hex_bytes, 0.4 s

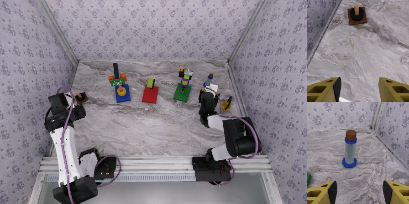R 331 833 554, 38 30 87, 92 -12 -36, 51. L -392 747 381, -23 79 57, 93 0 37, 43. Camera 957, -1 86 50, 100 1 0

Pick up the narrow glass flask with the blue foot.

6187719DB7E97E87FD7468008008008008008008B9
